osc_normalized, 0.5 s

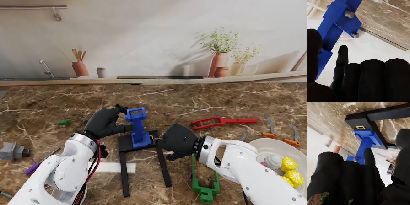R 469 -51 72, -3 50 -86, -72 -61 -33, 46, tips -8 -118 205, 7 -175 197, -25 -133 94, -8 -135 88, 8 -125 80. L 523 73 145, 23 -94 -24, 97 24 0, 33, tips -12 127 201, -1 166 192, -23 131 94, -13 128 84, 4 124 76. Camera 160 -10 625, 69 0 -73, 0 -100 0

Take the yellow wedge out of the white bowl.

[0.000, 0.000, 0.000, 0.000, 0.000, 0.000, 0.07, 0.000, 0.000, 0.000, 0.000, 0.000, 0.000, 0.000, 0.000, 0.000, 0.000, 0.000, 0.000, 0.000, 0.000, 0.000, -0.023, 0.090, 0.027, 0.000, 0.000, 0.000, 0.27, 0.000, 0.000, 0.000, 0.000, 0.000, 0.000, 0.000, 0.000, 0.000, 0.000, 0.000, 0.000, 0.000, 0.000, 0.000]
